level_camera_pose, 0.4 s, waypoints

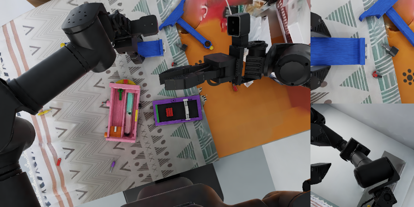R 32 497 52, -94 -21 -27, -30 87 40, 36. L -49 762 196, 24 97 3, 9 1 -100, 56. Camera 808, 1 100 -1, 100 -1 0
R508624263406479473470587540036 L488691299524597503509501400056

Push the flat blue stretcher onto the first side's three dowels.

R508624263406479473470587539036 L481681297526588539503540408016
